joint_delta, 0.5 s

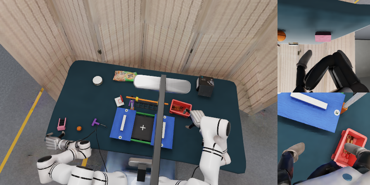R joints 84 -74 -62 -118 -42 102 23, 386 -254 191, 11 36 -93, 96 20 19, 74, tips 13 82 137, 5 146 152, -8 77 94, -25 82 78, -43 75 77. L joints -8 -94 -36 -92 5 102 5, 248 568 67, 88 21 -43, -23 97 0, 60, tips 24 87 129, 44 137 145, 34 76 79, 51 74 70, 61 80 51. Camera 14 26 1205, 46 3 -89, 10 -99 2

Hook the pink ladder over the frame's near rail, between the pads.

R449477509541492509515507t500500500i500499500 L467488482556483473513505t500500499i500500500
